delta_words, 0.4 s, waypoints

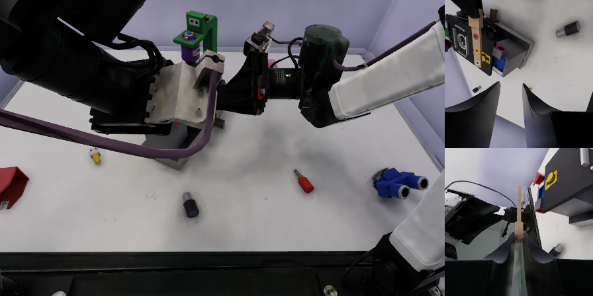R -1 300 366, -100 2 0, 2 94 35, 11. L -105 267 286, 40 80 44, -8 51 -85, 33. Camera 483, 2 76 65, 100 -3 0

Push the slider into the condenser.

R right 72 up 19 away 76 tipnear 18 cw 11 tipleft 2 close 11 L right 14 down 5 away 106 tipaway 15 ccw 23 tipright 7 open 1
